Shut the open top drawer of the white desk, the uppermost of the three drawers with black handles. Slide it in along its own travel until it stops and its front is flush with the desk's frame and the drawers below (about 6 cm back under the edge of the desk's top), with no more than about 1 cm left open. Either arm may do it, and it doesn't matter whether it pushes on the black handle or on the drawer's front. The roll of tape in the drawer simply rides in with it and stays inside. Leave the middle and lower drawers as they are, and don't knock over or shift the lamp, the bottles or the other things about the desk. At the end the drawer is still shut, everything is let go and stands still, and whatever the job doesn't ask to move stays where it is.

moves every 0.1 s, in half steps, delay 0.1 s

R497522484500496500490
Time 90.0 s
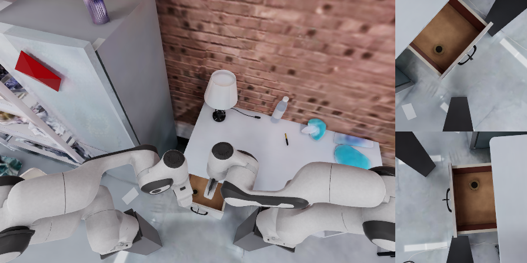C558 R518728327498600501537500593074e625645283 L479731320499600499543499410079e374645273

R492546470500490500490
R490564461500478500490
R490564465500470500500
R492556470502466500484
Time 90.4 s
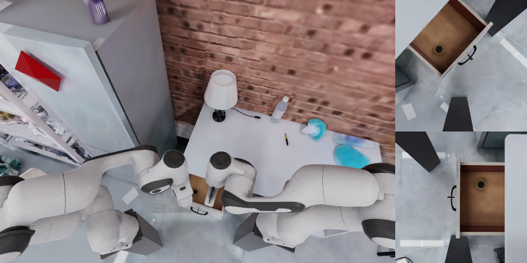C558 R517740320499600501520499598052e622643285 L479731320499600499543499410079e374645273

R492554472506462500500
R495554476512462497485
R495552478514464495500
R497552480516466493486
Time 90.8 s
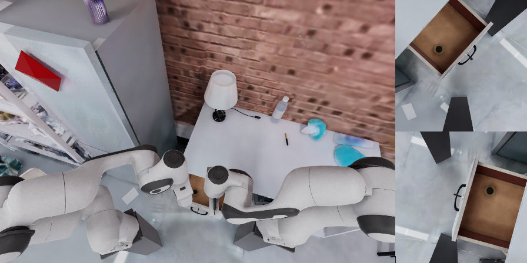C558 R516750316500600508496492600033e617641287 L479731320499600499543499410079e374645273

R495550482518468491500
R497550484522468491487
R495548486522468491500
R497548488521468489487
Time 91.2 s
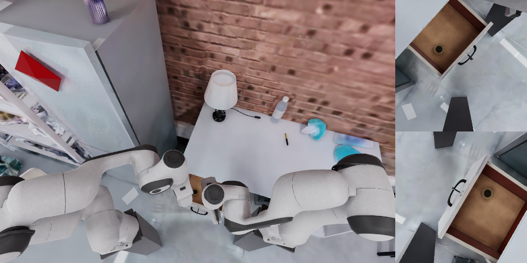C558 R516760312503598521471480594013e607639288 L479731320499600499543499410079e374645273

R497550488519470487500
R497550488519470487486
R495550488519470485500
R497548490519470485500
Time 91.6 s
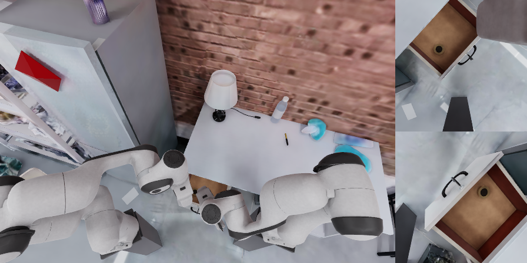C558 R516771309507592537445472579000e592639289 L479731320499600499543499410079e374645273

R495550488519470483500
R498550492519472481500
R497550490519472481500
R496550492519472479500
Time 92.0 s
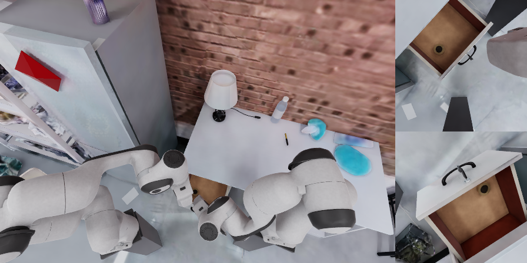C558 R516780307510586549428472563000e578640293 L479731320499600499543499410079e374645273

R497550490519474479500
R497552490517474477500
R497550490517474477500
R500550494517476477500
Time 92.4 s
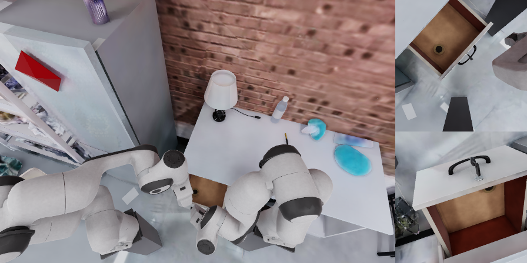C558 R517790305513578562413480544000e560647298 L479731320499600499543499410079e374645273

R498550492517476475500
R498554492516478473500
R500556494518478473500
R500562496523482477500
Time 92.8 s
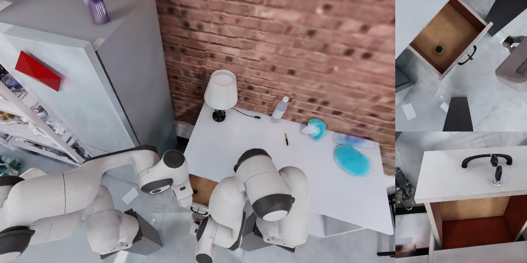C558 R518802304516564575403495525000e541660299 L479731320499600499543499410079e374645273

R502568494525488481500
R502574494527494486500
R500574496530498492500
R502570500530500494500
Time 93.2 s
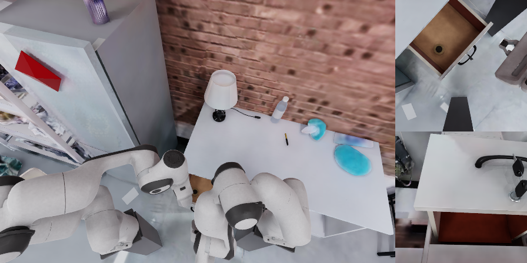C558 R519815303518549585402500521000e527676294 L479731320499600499543499410079e374645273

R502570498530500494500
R504570500528500494500
R506572500528500494500
R508572504524502495500
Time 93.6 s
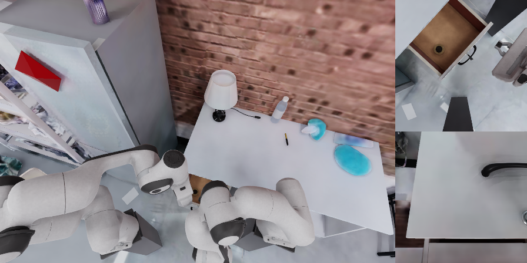C558 R521829303519530593402500520000e518697286 L479731320499600499543499410079e374645273

R506570506520502497500
R507570510512500499500
R511570511
R506542508
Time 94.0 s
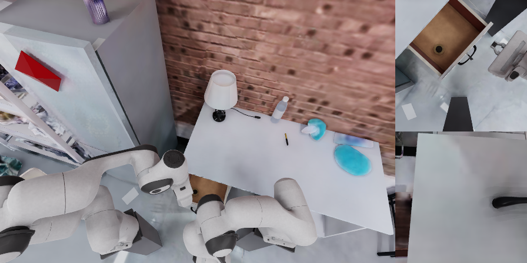C558 R524845305520521596402500521000e515715280 L479731320499600499543499410079e374645273

R505534512
R505532516
R509544520
R507530512
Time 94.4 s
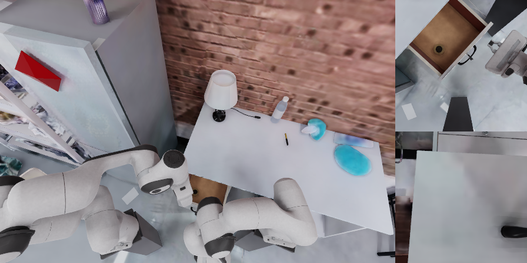C558 R525851308520521596402500521000e515720280 L479731320499600499543499410079e374645273

R501516510
R503508514
R507512520
R507512516
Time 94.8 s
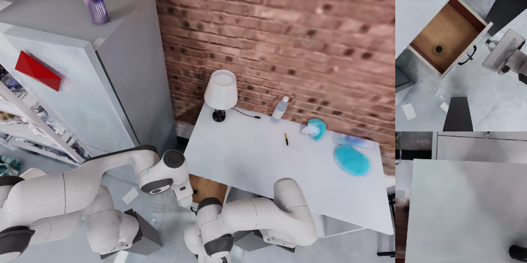C558 R526853311520521596402500521000e515724280 L479731320499600499543499410079e374645273

R505510510
R503510510
R505512514
R505512514
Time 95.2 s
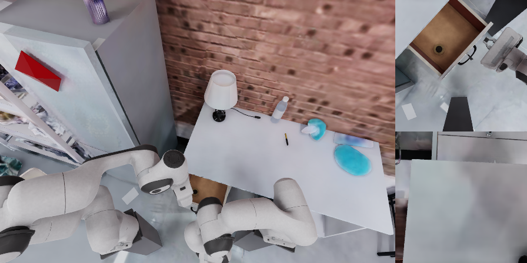C558 R527854313520521596402500521000e515725281 L479731320499600499543499410079e374645273

R502508508
R500504502
hold
hold
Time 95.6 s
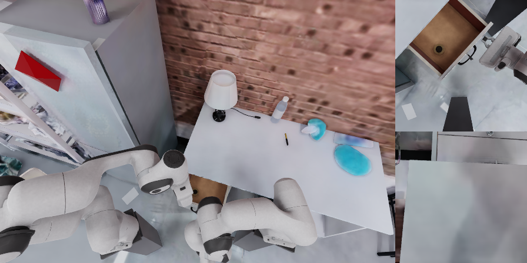C558 R527855314520521596402500520000e515726282 L479731320499600499543499410079e374645273

hold
R503502510
R505500520
R512500537
R515500547
R520500561
R520500565
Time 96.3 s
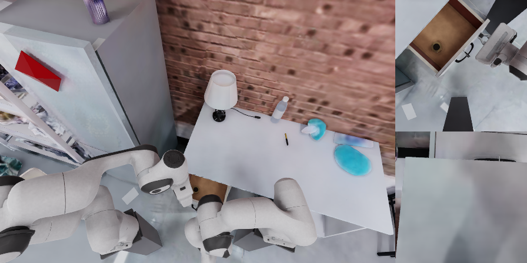C558 R530855323520520596402500520000e515726285 L479731320499600499543499410079e374645273

R520500567
R520500565
R520500567
R520500567
